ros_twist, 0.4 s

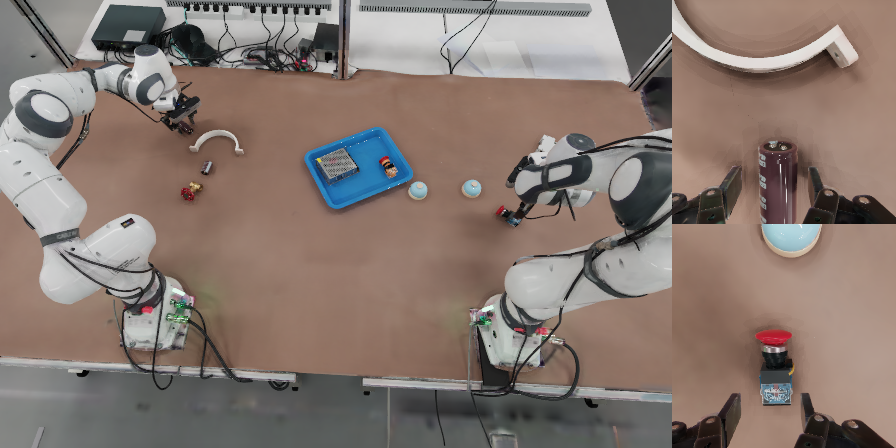R 334 -602 77, -1 -2 -100, 81 -58 1, 50. L 671 598 15, 0 0 -100, -79 61 0, 54. Camera -307 -29 1182, 45 2 -89, 5 -100 0

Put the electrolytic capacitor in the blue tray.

right_twist: {linear: {x: -0.002, y: 0.002, z: 0.000}, angular: {x: 0.00, y: 0.00, z: 0.00}}
right_gripper: {position: 0.050}
left_twist: {linear: {x: -0.004, y: 0.002, z: 0.003}, angular: {x: 0.01, y: 0.01, z: -0.01}}
left_gripper: {position: 0.054}
